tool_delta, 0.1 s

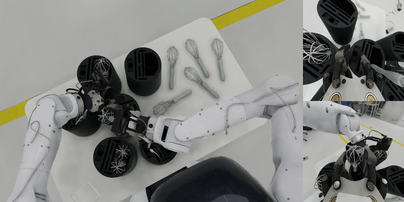R -145 853 134, -94 21 26, 26 -3 97, 48. L -140 991 231, 72 61 34, 55 -21 -81, 21. Camera 1227, 0 98 21, 100 0 0

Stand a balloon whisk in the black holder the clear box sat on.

R464501504500498500457 L497500501500499500501
